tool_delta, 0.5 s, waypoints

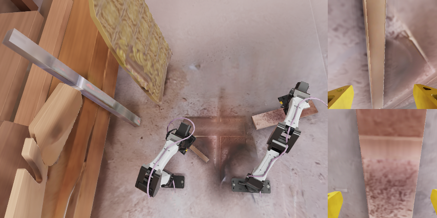R 473 1334 502, 6 99 11, 23 9 -97, 93. L -82 1341 333, 26 96 13, 64 -27 72, 63. Camera 1420, -16 91 38, 99 17 0

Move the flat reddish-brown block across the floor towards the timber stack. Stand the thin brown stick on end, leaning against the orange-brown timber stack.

R496505549491492500501 L503498534520495502499
